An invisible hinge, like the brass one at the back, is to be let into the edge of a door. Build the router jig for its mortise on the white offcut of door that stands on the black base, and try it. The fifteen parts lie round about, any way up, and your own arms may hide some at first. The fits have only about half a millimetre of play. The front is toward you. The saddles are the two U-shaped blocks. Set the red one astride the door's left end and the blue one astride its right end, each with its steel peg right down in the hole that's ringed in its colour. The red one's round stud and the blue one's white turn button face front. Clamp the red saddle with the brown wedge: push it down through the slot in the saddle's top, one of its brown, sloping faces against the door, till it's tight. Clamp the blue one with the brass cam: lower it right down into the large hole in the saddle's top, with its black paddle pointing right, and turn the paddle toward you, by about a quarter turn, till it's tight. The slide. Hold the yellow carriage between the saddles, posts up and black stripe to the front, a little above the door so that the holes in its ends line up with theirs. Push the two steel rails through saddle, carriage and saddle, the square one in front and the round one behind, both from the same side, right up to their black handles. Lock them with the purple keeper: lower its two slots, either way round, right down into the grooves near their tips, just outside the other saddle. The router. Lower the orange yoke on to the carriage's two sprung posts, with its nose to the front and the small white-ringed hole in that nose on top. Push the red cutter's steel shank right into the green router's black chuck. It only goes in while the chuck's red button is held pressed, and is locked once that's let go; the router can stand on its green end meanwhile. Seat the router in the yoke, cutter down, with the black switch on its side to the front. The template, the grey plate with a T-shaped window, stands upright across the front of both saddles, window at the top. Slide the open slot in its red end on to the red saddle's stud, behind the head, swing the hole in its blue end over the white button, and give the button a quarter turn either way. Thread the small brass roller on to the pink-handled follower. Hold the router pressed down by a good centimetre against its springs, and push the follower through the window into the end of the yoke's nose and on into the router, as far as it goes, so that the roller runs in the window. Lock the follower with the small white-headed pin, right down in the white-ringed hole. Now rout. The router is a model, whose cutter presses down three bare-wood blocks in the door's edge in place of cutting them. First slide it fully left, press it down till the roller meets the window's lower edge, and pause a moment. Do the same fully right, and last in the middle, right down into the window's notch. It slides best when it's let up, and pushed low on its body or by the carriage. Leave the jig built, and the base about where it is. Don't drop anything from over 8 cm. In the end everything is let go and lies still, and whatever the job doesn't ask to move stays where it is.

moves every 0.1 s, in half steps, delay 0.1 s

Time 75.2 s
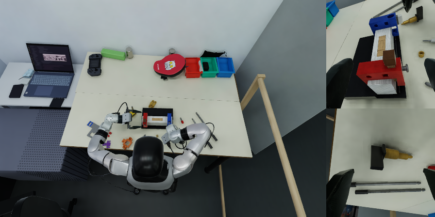C562 R534765343535593511460504591081e554703328 L477747363594530515506531405080e423728312

R474482495503458522500
R474478499505456522500
R478478503511456520500
R480480505513454517500
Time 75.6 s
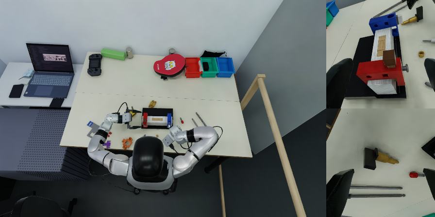C562 R531761342519596518441496580081e561698322 L477747363594530515506531405080e423728312

R484486503515454513500
R492490500514454509500
R498496498516454505500
R502498498516454503500
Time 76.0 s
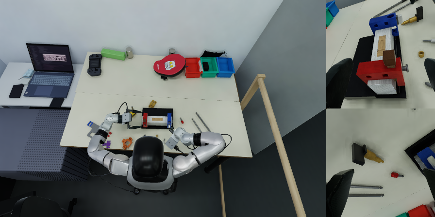C562 R529758343503595531422483560081e568695312 L477747363594530515506531405080e423728312

R504506496516452497500
R508514494514454495500
R514522491514454491500
R520526491511456487500
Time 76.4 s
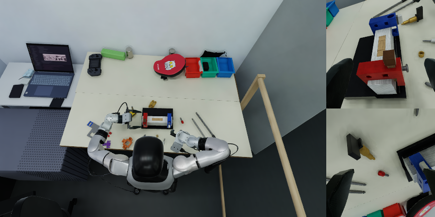C562 R530758343493591540409478535081e571695303 L477747363594530515506531405080e423728312

R522530489511456483500
R526534489509458482500
R525534487507462482500
R524532489503468482500
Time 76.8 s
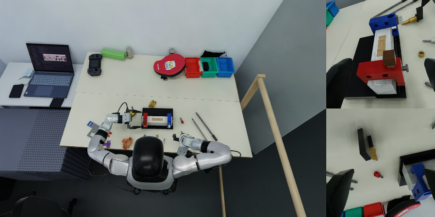C562 R534763341491589545402485510081e573695299 L477747363594530515506531405080e423728312

R522526489501474484500
R516518491500484490500
R512516491498488492500
R512516491498490490500
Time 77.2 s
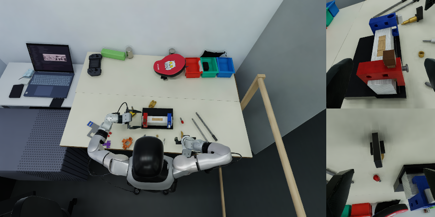C562 R537767340491588546400492495081e573696298 L477747363594530515506531405080e423728312

R514516489498488490500
R514516489498488490500
R514516489498488490500
R512516491498490490500
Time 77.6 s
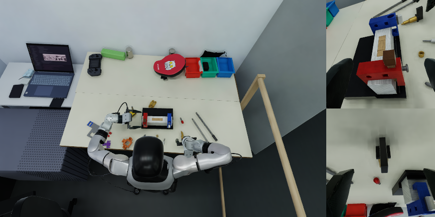C562 R539769339493589545401498488081e573696298 L477747363594530515506531405080e423728312

R508512492498494494500
R504508494
R504506494
R502504494
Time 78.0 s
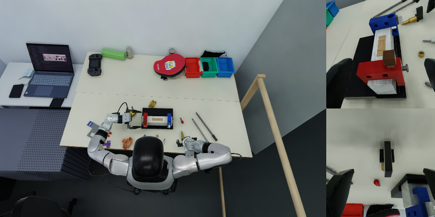C562 R540770339494589546401501485081e573697299 L477747363594530515506531405080e423728312

R502504494
R502504494
R502504494
R502504496
hold
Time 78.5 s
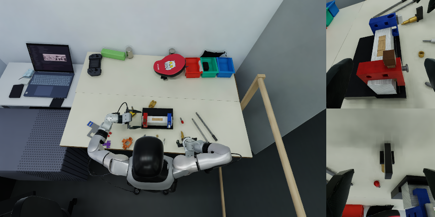C562 R540770338494589545401501485081e573697299 L477747363594530515506531405080e423728312

hold
hold
hold
R498516506498500502460
R496528510498500502460
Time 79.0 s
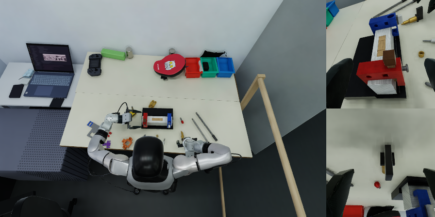C562 R540770338494589544401501485081e573697298 L477747363594530515506531405080e423728312

R499532512500500502460
R501526514502500500475
R501520512502500500487
R498514510
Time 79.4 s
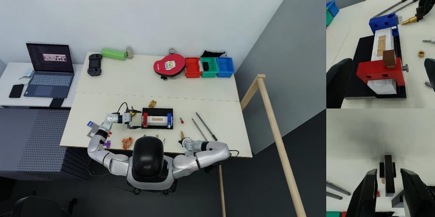C562 R540776339493590543401500485027e572699303 L477747363594530515506531405080e423728312

R498510508
R498512508
R498514508
R498514508
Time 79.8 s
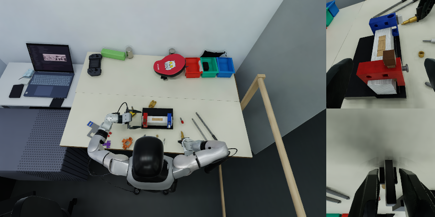C562 R540779340494590542401500485024e572701306 L477747363594530515506531405080e423728312

R498510508
R498504506
hold
hold
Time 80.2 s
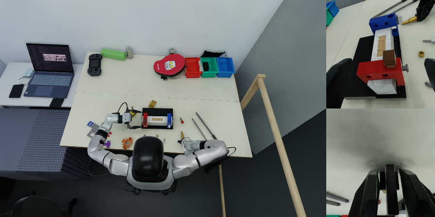C562 R540781341494590543401500485024e571703307 L477747363594530515506531405080e423728312

hold
R498498502502498500477
R500500500502500500477
R498500500500500500491
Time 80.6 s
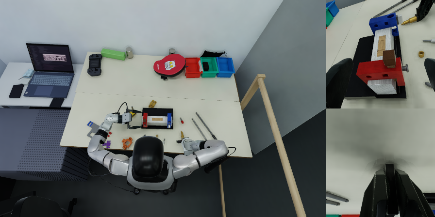C562 R540781341494590543401500485010e571703307 L477747363594530515506531405080e423728312

R498498500500500500492
R498500500500500500492
R500500500500500500492
R500500500
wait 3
R500482500496504504492 L512492491
R500466500494506506492 L521482483
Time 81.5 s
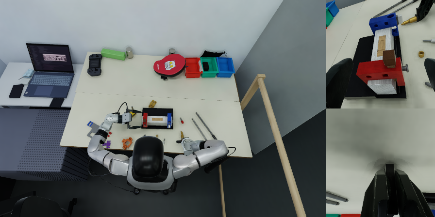C562 R540780341493590544401500484009e571702307 L477747363594530516506531405080e422728312

R498460498485516513492 L533474473
R492468496475522521492 L539470470
R490470500469528525492 L527480479
R490468504469530525492 L514490489
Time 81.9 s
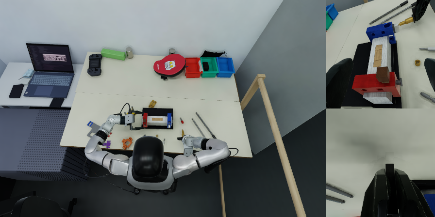C562 R539774341490593536400492494009e572698304 L481743359594530516506532405080e420726310

R486464509471532525492 L504498498
R485460513471532525492
R481456517471532527492
R477454521471532527492
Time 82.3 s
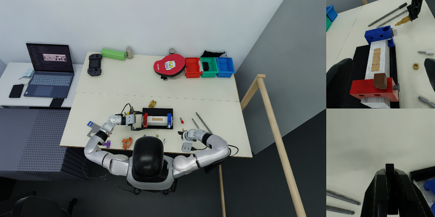C562 R537768342483596522403479514009e571695305 L483742358594530515506531405080e420725310

R475452523473532527492
R473448527473532527492
R471446529473532527492
R467444531473532529492
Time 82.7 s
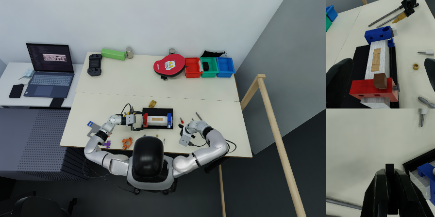C562 R534761346473596509411472536009e569693309 L483742358594530515506531405080e420725310

R467442533475532529492
R465440534477532529492
R466440536477534529492
R466442536475534531492
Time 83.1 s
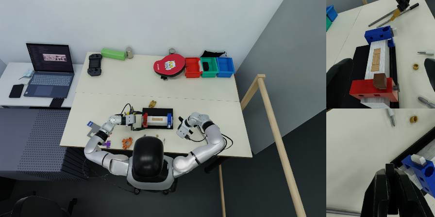C562 R529753350461592499424469557009e566693313 L483742358594530515506531405080e420725310

R466444538475534531492
R466444538477532531492
R470446537477534529492
R470448537477534529492
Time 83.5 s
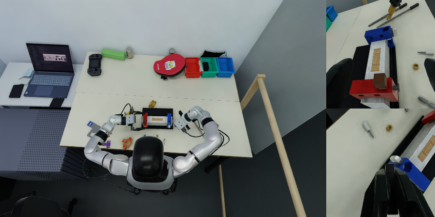C562 R525747354448585492440471575009e564693317 L483742358594530516506531405080e420725310

R470450537477534531492e495512512
R472452535477534531492e496514510
R474454535479534529492
R472454535479532529492
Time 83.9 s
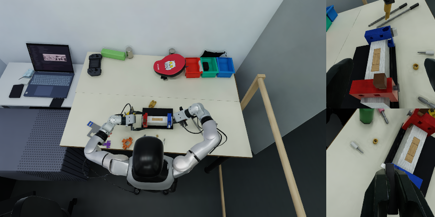C562 R521742358435575489460479589009e563696319 L483742358594530516506531405080e420725310

R475464531479532529492
R479470529477534529492
R483476525479534529492
R485480525479534529492
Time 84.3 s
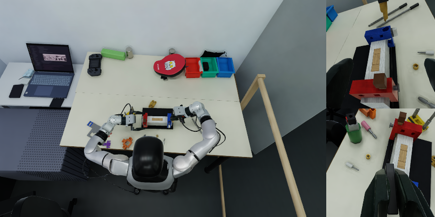C562 R517739361424564491480490597009e562697320 L483742358594530516506531405080e420725310

R489486521485526525492
R491490518491520520492
R493494516495516516492
R493494516497514514492
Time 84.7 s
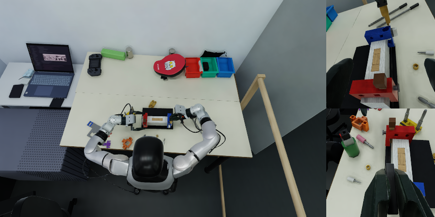C562 R516741363416555495495501600009e563699320 L483742358594530516506531405080e420725310

R495488514500510510492
R497488512502506506492
R496488510504504504492
R498488510504504504492
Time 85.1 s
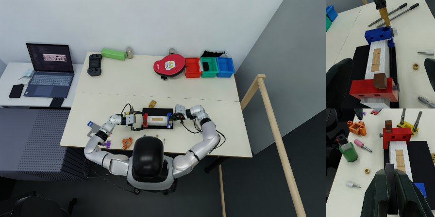C562 R516741363414552497499503600009e563700320 L483742358594530516506531405080e420725310

R498488510504502504492
R500486510504502504492
R500486510504502504492
R498488506
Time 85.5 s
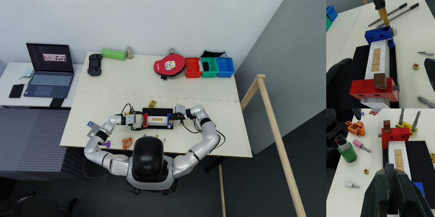C562 R516741364414551498500503600009e563700320 L483742358594530516506531405080e420725310

R498492504
R498496502
R500496502
hold
